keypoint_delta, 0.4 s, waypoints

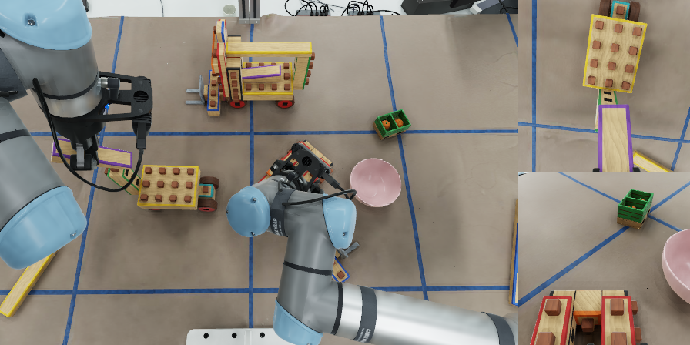R 122 755 267, 45 77 46, 71 1 -70, 44. L -282 521 231, -28 96 -4, 13 -1 -99, 31. Camera 805, 0 94 35, 100 0 0

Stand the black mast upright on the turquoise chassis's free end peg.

R504506503504499496497499502 L500500500495501531503500469
